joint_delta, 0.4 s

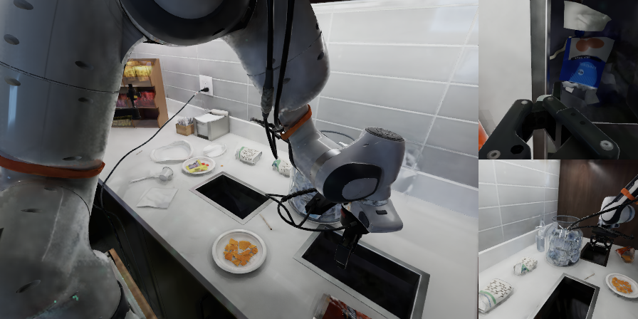R joints -21 24 -5 -124 5 149 56, 511 -243 36, 1 0 -100, 100 8 1, 70. Camera 26 -349 550, 61 63 -48, 72 -70 -1

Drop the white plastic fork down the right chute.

R508501493502497497506499
